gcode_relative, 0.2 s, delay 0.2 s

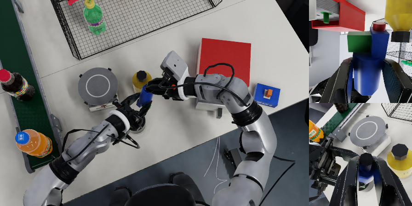R 343 -54 186, 40 79 -46, 71 -59 -39, 15. L 327 -32 139, 52 -77 -37, 82 57 -4, 32. Camera 78 4 941, 28 -7 -96, -25 -97 0

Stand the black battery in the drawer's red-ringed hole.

T1 G91 G1 X1.3 Y-3.5 Z7.4 A0.0 B0.1 C0.1 S0.0
T2 G91 G1 X-0.1 Y-0.5 Z0.7 A0.0 B0.0 C0.0 S0.0
